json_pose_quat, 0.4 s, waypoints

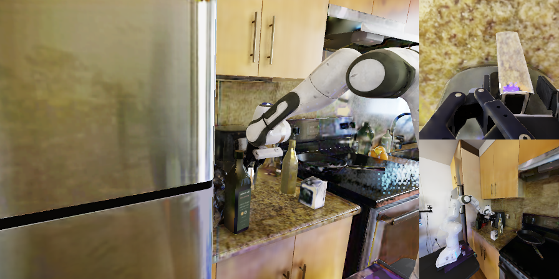R 667 100 133, 28 0 -96, 2 100 0, 60. Camera -168 653 507, 90 -37 -22, -38 -93 1
{"arm": {"position": [0.667, 0.100, 0.133], "rotation": [0.142, 0.011, 0.990, 0.000], "gripper": 0.060}}

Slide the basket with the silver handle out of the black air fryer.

{"arm": {"position": [0.677, 0.100, 0.129], "rotation": [0.147, 0.006, 0.989, -0.001], "gripper": 0.059}}
